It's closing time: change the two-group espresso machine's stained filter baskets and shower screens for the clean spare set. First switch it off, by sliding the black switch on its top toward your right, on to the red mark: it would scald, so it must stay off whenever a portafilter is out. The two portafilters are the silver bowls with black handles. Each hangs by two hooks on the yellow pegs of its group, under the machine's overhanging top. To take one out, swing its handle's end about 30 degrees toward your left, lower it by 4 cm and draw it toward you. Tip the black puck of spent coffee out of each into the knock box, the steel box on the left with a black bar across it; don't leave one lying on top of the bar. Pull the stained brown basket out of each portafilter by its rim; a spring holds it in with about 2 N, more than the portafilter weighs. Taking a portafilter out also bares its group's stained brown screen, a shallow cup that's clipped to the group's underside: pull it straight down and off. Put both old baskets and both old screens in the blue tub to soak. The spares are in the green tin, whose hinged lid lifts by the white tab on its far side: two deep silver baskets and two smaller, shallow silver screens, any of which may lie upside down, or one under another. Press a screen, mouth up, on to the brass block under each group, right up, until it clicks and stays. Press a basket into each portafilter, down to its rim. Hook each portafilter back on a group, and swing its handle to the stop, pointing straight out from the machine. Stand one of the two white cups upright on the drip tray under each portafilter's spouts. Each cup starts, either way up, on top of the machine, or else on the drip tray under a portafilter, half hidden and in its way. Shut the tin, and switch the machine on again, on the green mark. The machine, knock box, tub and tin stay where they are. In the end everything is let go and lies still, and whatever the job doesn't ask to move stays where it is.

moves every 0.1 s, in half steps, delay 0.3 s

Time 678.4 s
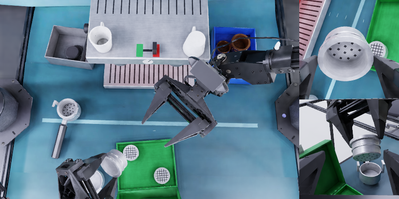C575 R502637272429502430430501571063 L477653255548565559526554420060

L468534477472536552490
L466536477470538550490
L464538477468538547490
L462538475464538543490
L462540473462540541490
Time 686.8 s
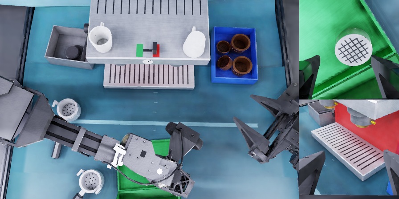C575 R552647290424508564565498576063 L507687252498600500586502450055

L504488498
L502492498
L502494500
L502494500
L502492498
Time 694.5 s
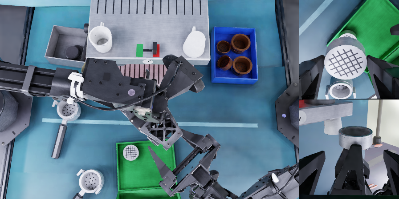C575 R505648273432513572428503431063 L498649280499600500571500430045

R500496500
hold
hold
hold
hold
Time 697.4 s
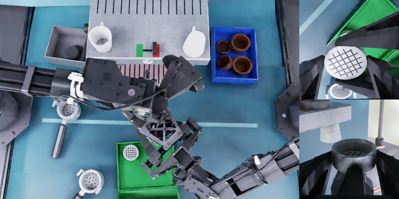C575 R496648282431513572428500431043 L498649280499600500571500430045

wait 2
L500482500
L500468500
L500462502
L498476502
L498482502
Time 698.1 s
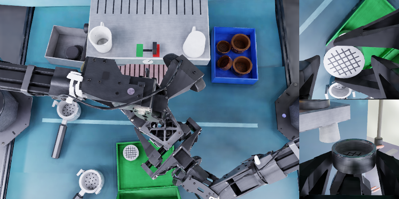C575 R496648282431513571428500430043 L499645280500600500571500429055

L500486500
L500484500
L500490500
L500490500
L500492500
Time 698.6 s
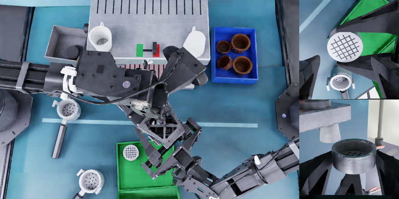C575 R496648282431513571428500431043 L499639280501600500571499429055

L500492500
L500496498
hold
L500508500
L502508500
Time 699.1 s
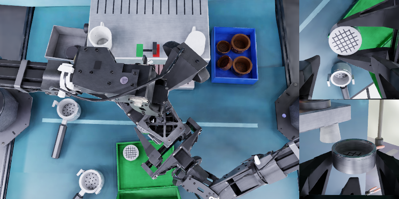C575 R496648282431513571428500431043 L498635280501600500571499429055

L500510500
L500506500
L500504500
hold
hold
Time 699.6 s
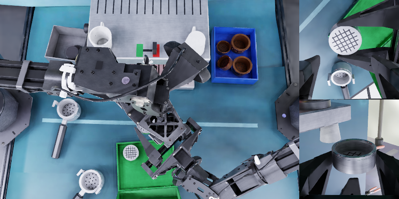C575 R496648282431513571428500431043 L499636280500600500571500429055

hold
R507508511484506519490
R514514519467512537490
R520524528462516545490
R522526528462516547490
R523526532462516549490
R525526534464516549490
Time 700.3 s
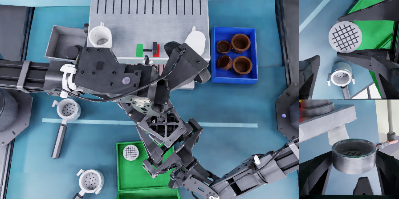C575 R497649283432512573427479435043 L499636280500600500571500430055

R523526534464516551490
R523524534464514551490
R523526532466514551490
R523526532465514553490
R525526532465512553490
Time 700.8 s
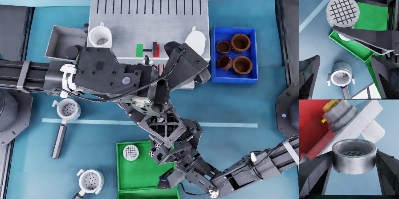C575 R502654289437509577441429460043 L499636280500600500571500430055

R525526534467512553490
R525526536467512553490
R525526534467512555490
R525526534469510558490
R525526534469510558490
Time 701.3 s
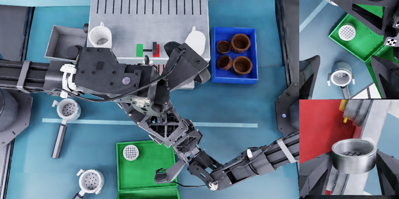C575 R506658295441505581477403489043 L499636280500600500571500430055

R525524534471508558490 L489548487502478502500
R527526534471508558490 L474598474502456504500
R527526534471508558490 L467624461502444502500
R527526534471506558490 L462624451502444498500
R527524534473506558490 L460626448500444496500
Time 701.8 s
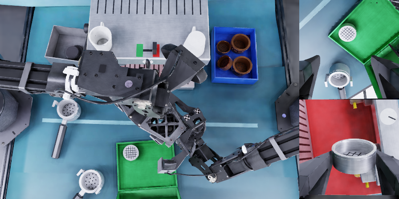C575 R511663301446500584524404515043 L497645280497600500581503441055

R529526535473504558490 L462626453501444494500
R529526535475504558490 L464626455501444494500
R529526535475504558490 L464626453501444494500
R529526535475502560490 L473586464500468496500
R529524535475500560490 L486544479500490498500
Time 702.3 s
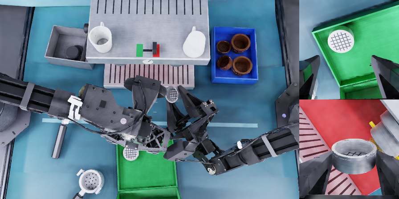C575 R515668307450495586565432534043 L489674272498600500599502486055

R529526537477500560490 L493514489
R527524540479500558490 L496506496
R515520557482500551490 L495504494
R504512575485500541490 L497502494
R486502591492500521490 L497502494
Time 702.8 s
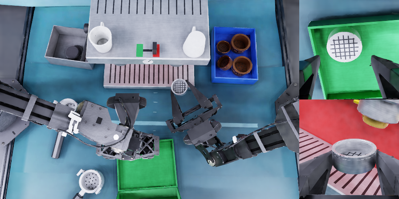C575 R519672313453489587586476544043 L486684268500600499600500501055

R474498598498502506490 L497502494
R480498567 L498502496
R491498531
hold
hold
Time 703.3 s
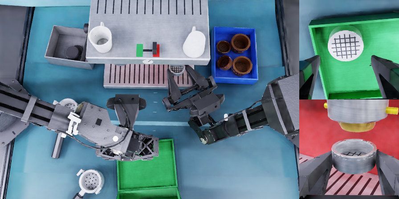C575 R516673329456487589589500545043 L486685267500600500600500500055

hold
hold
hold
R502492498
R502484496498498498490
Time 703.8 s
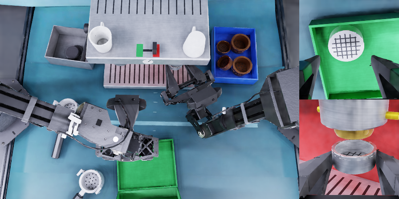C575 R515673331456487589589500545043 L486685267500600500600500500055

R502478498
R504474500
R504476500
R504474500
R504474500
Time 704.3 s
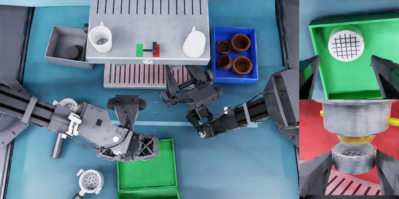C575 R515671331455488588589499545043 L486685267500600500600500500055

R506474501
R504478500
R502482500
R500486498
R502490500
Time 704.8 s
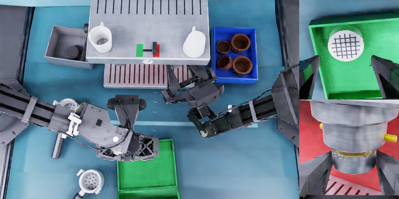C575 R516667331455488589589499545043 L486685267500600500600500500055

R502490500
R502492500
R502492500
R500496498
R500496498
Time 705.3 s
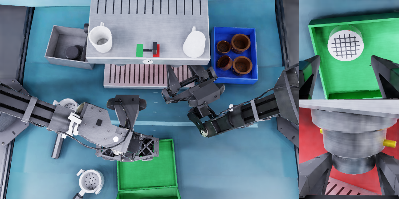C575 R516666331455488588589499545043 L486685267500600500600500500055

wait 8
R500500500500502500514 L498506502500488502500
R502504500500502500514 L496510502500476502500
R507510487500502500512 L496520502500478502500
R512520477 L496526502500484502500
R531522444 L494534503502490502500
R547520418498498496500 L490538503
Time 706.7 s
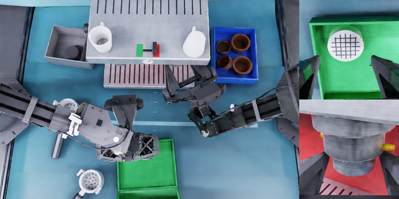C575 R516665330455487589589500545054 L486685267500600500600500509055

R568498407499494486500 L490538503
R582474411500490480500 L490538505
R589456423498486480500 L492528503
R590450427496482482500 L492518503
R590450427491474483500 L494510501
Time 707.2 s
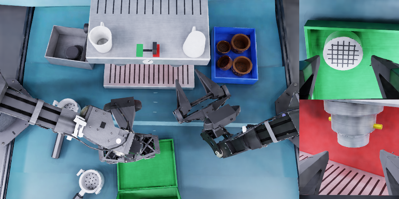C575 R525664315452489587588497548055 L486691267500600499599500515055

R591454425487468485500 L492506503
R587458425479460490500 L492508503
R582460427472454494500 L492508503
R550480454480470494500 L492506503
R520500480492486495500 L492506503
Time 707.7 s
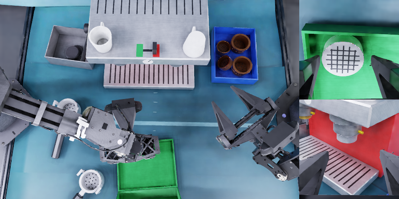C575 R544650297436499577576492564055 L486693267500600500599500515055

R502512500 L496504502
R498512500504500496500
R496512498504500496500
R496512498504502496500
R496510498
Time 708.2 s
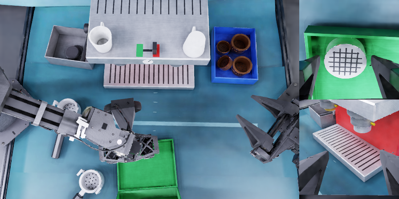C575 R553645290424508564565501576055 L486693267499600500599501515055

R496506498
hold
hold
hold
hold
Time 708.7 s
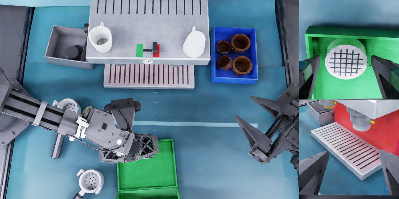C575 R553647290424508565565497576055 L486693267499600500599501515055

R491498487517496483506 L500500500498500498460
R486496477537490465506 L500500500498500500460
R482496470550488456500 L500500500498500500460
R481498468552486456500 L500498500500500500460
R481498466552486456500 L502498500500500500460
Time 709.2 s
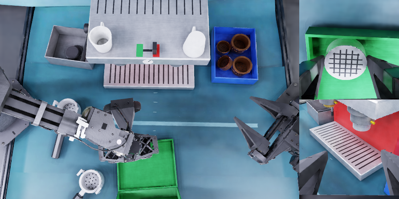C575 R552647288424509564563484576060 L485693267499600500599501515045

R479496466554486456500
R479494466554486456500 L500480500
R479496466554486458500 L500462500
R481496466552486458500 L504424500
R481496466552486458500 L510394499
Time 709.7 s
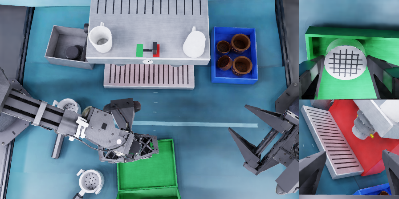C575 R548646282421510561540433563060 L485693267498600500599502515045

R481496466554484460500 L517380507498516496490
R479494466554484460500 L525378516498532496490
R479494466553484462500 L532394525498546496490
R479494466553484462500 L537410533498552496490
R481494466555484463500 L541420538498556496490
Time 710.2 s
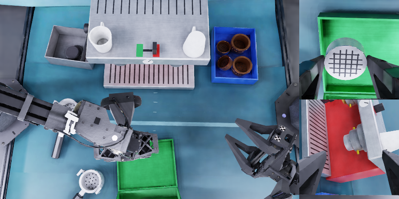C575 R544646276419512558507405529060 L486676267497600500600503504045

R481494466555484463500 L541422540500558496490
R479492464555484464500 L539426539500560496490
R481492466555484464500 L539432537500560496490
R479492468555486466500 L539432537500558496490
R476492470555486466500 L539432539500558496490
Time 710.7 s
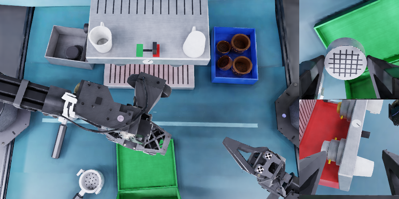C575 R539646269417513554475405483060 L492660274498600500591502459045

R468494477555490464500 L528452528500536496490
R459494487555496464500 L517474517500512496490
R437496505555504464500 L511488509
R420498519555510463500 L509492507
R407498532553514462500 L509490507
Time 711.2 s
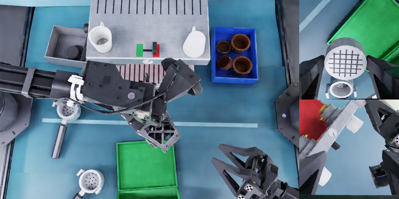C575 R535646264416514552455430445060 L497650279498600500571501430045

R401498536552516460500 L507492507
R396498537550514458500 L506494504
R395500537550512456500 L504494504
R432494524530508474500 L504496502
R469488509511504491500
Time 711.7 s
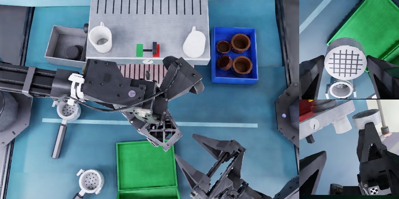C575 R514647270427514567432483429060 L498649279499600500571501430045

R493486493
R499486492
R501488494
R501490494
R500488496
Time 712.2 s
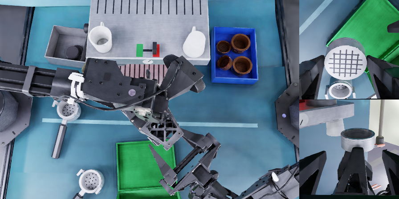C575 R506648274432514572427500431060 L499648280500600500571500430045

R502490496
R502490496
R500492498
R500492500
R500496500
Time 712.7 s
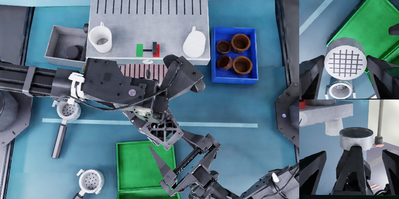C575 R506648273432514572428501431060 L499649280499600500571500430045

hold
hold
hold
hold
hold
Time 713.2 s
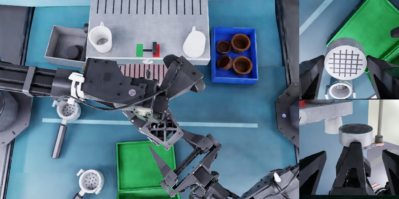C575 R506647273431513572428500431060 L499649280499600500571500430045

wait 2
R480502518
R461504535
R445504552
R440510563
R458514543
R478514520
R494512505
R496512504
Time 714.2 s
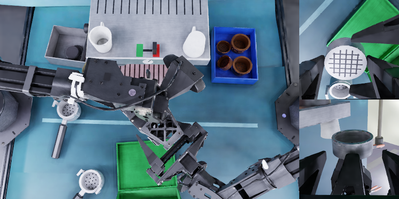C575 R497646281431514571428498431060 L499649280499600500571500430045

R496512504
R498510502
R498506504
R500504504
hold
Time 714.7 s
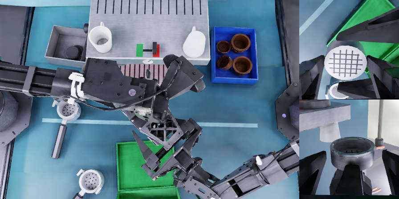C575 R496647281431514571428499431060 L499649280499600500571500430045

R500500502500500500460
R500500500500500500460
R502500502500500500460
R500500498500498500460
R500500498500498500460
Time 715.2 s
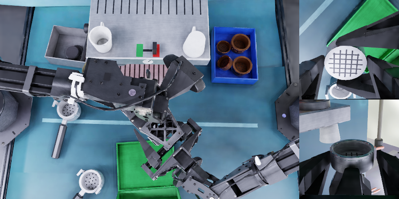C575 R496648282432514572428500431043 L498649280499600500571501430044

R500500500500498500460
L500502502500500500514
L502500502500500500512
L502500502500500500510
R504500504
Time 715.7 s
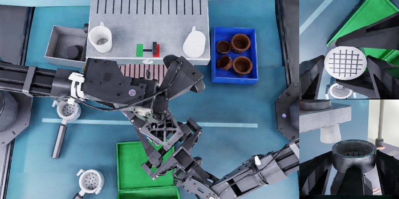C575 R496648282431514571428500431043 L498649280499600500571501430045

R504498502
R504498502
R502498504 L498482500
L498466498
R502496502 L498460498
L500472500
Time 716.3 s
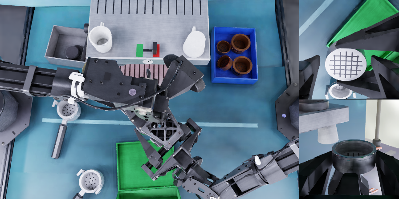C575 R496648281430514570429501430043 L499648280499600500571500430055

R500496502 L498476498
L498480500
L498478498
L500480498
L500482500
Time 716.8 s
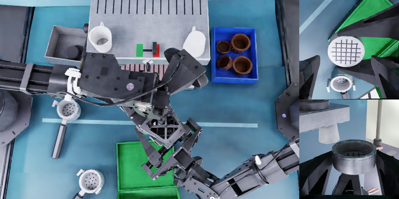C575 R496648282431514571429501430043 L499641280499600500571501430055

L500484498
L500482498
L500486500
L500492498
hold
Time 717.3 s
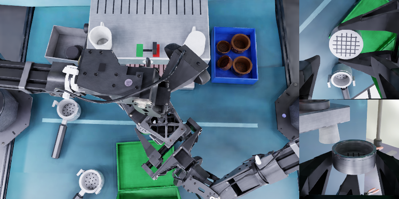C575 R496648282431514571429500430043 L499637280499600500571501430055

hold
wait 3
L458496496516482503500
L416490495532464507500
L379490480546458506500
L362496466554462503500
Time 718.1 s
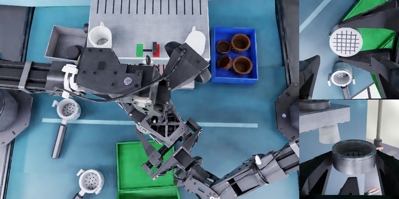C575 R496648282431514571429500430043 L498637281498600502574503433055

L359512458560472497500
L357520458565480493500
L363524456566492483500
L369524461566502475500
L378522466561514467500
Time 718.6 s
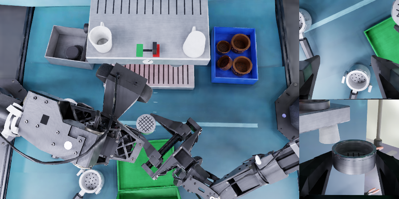C575 R496648282431514571429500430043 L474637275493594534590521461055

L388520469557524463500
L402518474550532458500
L410516476546538458500
L419514479540544455500
L425514480536546457500
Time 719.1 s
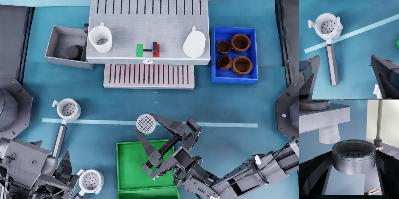C575 R496648282431514571429500430043 L445641264518567572593513464055

L453508488522532472500
L478504500515516487500
L497502510508504495500
L499502510506500497500
L499502510506500499500
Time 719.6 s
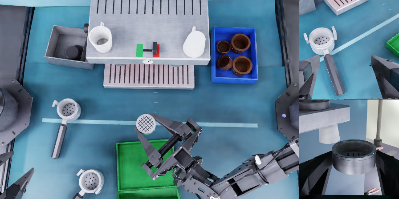C575 R496648282431514571429500430043 L432643258551546573582499443055

L499502510506500499500
L499500506
hold
hold
hold
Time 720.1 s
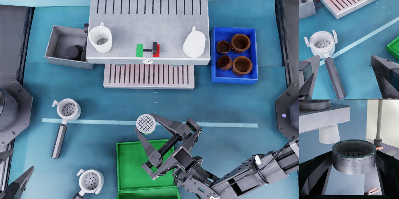C575 R496648282431514571429500430043 L432644260552544574582500443055

hold
hold
R499508510486506519490 L503542514498496502490
R496516522471512538490 L506584529494490505490
R494524528464514549490 L507612541491480509494
R493534532464512549490 L508618547489474511500
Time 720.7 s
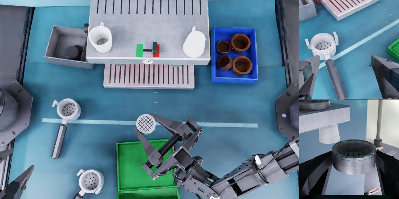C575 R496648282431513571428495431043 L432645261552543574582499443052

R493536532464512549490 L508620547487466511500
R495536530464510547490 L506620547485462509500
R495540532464510547490 L506620549485454507500
R495540530464508549490 L504620547483450507500
R497540532466508549490 L501578534490466505500
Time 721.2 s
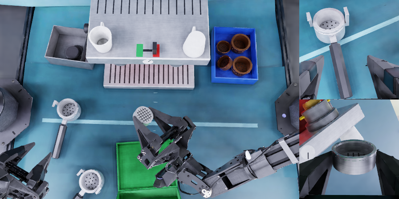C575 R494650288433508574435445448043 L433670269535552578591499459046

R497540532466508549490 L498536518494482503500
R499542532466506549490 L496510506498494504500
R497540532464506551490 L496504504
R499538532464504551490 L496504504
R497538532466504551490 L498502502
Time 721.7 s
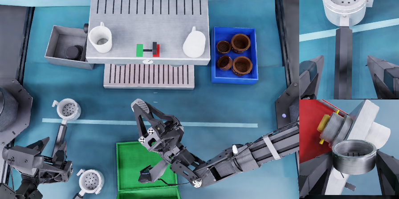C575 R493655294435503576461413471043 L435684275518557580598499479046

R497536532466504551490 L498502504
R497536530466502551490
R496534528463500553490
R495536530463500553490
R495532530463500553490
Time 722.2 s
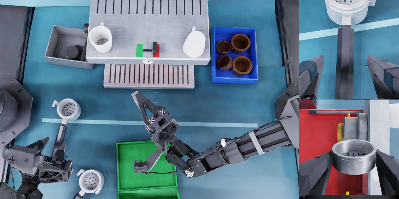C575 R491660300437498578502400500043 L434685275516558580598499480046

R495532530463500553490
R496532528463498553490
R495528530463498555490
R495530530465498555490
R496530528465498555490
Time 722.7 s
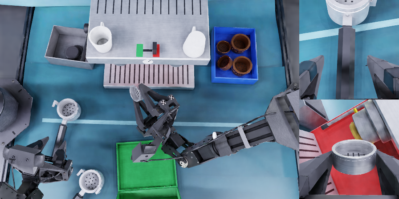C575 R490665307438494578548418532043 L434685275516558580598500480046

R496532528465496553490
R496532528463494553490
R494530530465494553490
R493530534465494555490
R480524548470494546490
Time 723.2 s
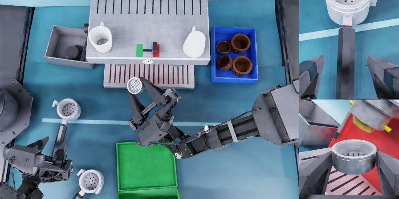C575 R488670313439490578574459553043 L434685275516558580598500480046

R469520562475496538490
R455512577486498521490
R445504582493500507490
R463504555
R482508525
